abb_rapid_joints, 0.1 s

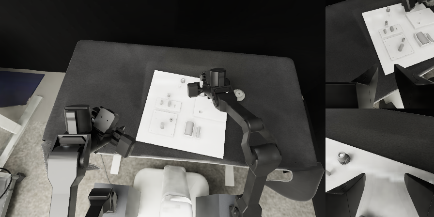R joints 14 122 82 -1 -1 0, 546 -108 53, 72 20 -67, 26 -97 -1, 53. L joints 5 52 63 -62 22 25, 234 206 237, 61 -32 -72, -46 -89 0, 22. Camera 19 55 854, 43 2 -90, 8 -100 2
T_ROB_R: MoveAbsJ [14.4,121.7,81.6,-1.4,-0.8,-0.2], vmax, fine, tool0;
T_ROB_R: g_MoveTo 53.1;
T_ROB_L: MoveAbsJ [4.8,51.9,62.8,-62.0,21.7,24.5], vmax, fine, tool0;
T_ROB_L: g_MoveTo 21.8;

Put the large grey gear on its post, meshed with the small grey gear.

T_ROB_R: MoveAbsJ [8.9,116.9,74.9,-1.3,0.8,0.9], vmax, fine, tool0;
T_ROB_R: g_MoveTo 53.2;
T_ROB_L: g_MoveTo 21.5;
